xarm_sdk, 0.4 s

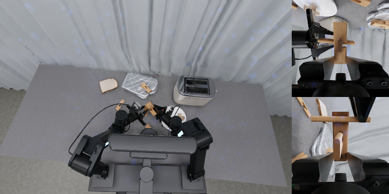R 382 -34 162, 74 66 -16, 29 -10 95, 27. L 354 24 211, 61 -74 -28, 74 66 -16, 27. Camera 73 25 1054, 39 0 -92, 3 -100 1
right.set_servo_cartesian([382.4, -34.5, 162.1, 99.5, -15.4, 129.3])
right.set_gripper_position(277)
left.set_servo_cartesian([354.3, 24.4, 210.9, -151.0, 71.1, 159.5])
left.set_gripper_position(271)

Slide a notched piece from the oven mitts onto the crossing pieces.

right.set_servo_cartesian([381.2, -33.8, 161.2, 99.6, -15.5, 129.7])
right.set_gripper_position(156)
left.set_servo_cartesian([360.4, 16.8, 206.6, -148.4, 71.9, 161.5])
left.set_gripper_position(151)
